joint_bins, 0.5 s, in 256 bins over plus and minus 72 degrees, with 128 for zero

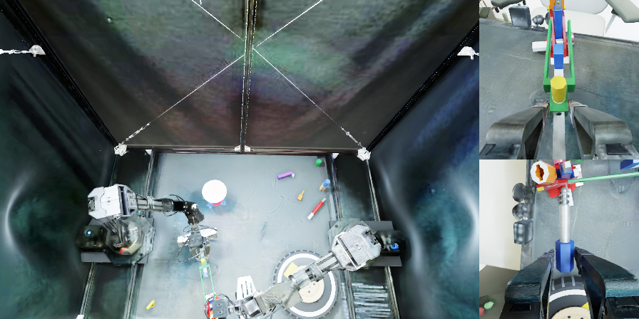R joints 28 23 -24 -5 75 20, -232 1 185, -4 25 -97, 99 16 0, 20. L joints 18 8 43 -63 64 135, -77 150 73, -78 -21 -59, -25 97 0, 19. Camera -213 27 1238, 44 -1 -90, 1 -100 2

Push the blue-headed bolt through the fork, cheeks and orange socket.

128 128 128 128 128 128 0 127 119 139 121 120 127 0
